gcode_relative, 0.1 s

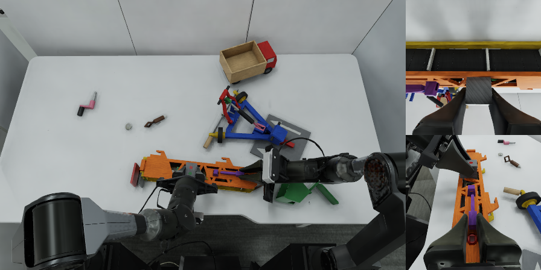R 223 -100 75, 10 86 -49, 99 -12 0, 11. L 228 46 76, 72 -8 -69, 11 99 0, 30. Camera 2 -3 847, 40 2 -92, 1 -100 -2

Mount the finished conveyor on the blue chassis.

T1 G91 G1 X-0.2 Y2.2 Z0.1 A0.0 B0.0 C0.0 S0.0
T2 G91 G1 X0.0 Y0.0 Z0.0 A0.0 B0.0 C0.0 S0.0
